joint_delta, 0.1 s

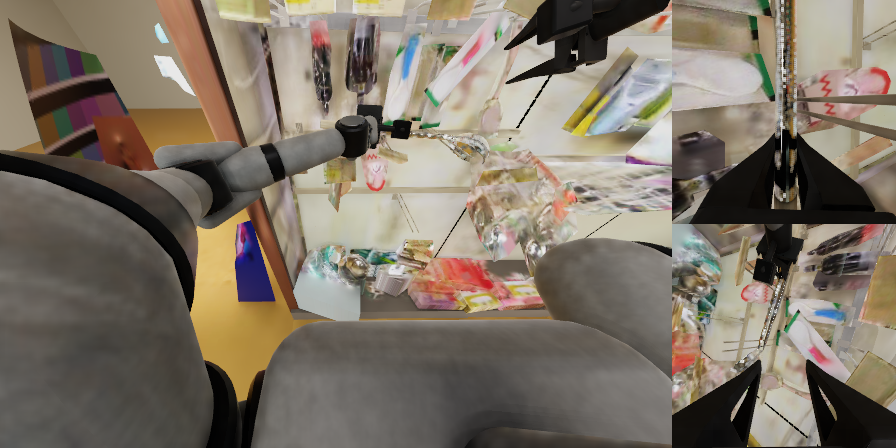R joints -1 86 61 -128 26 3 -72, 501 -257 253, 74 35 -57, 52 25 82, 52. L joints -62 23 -56 -100 -26 43 -28, 673 -52 80, 87 -31 -38, -37 10 -92, 19. Torso joints 548. Base. Camera 65 61 289, 70 0 -71, -1 -100 0

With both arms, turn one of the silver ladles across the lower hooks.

R500500500500500500500499 L498501501500501497499481 B500500500
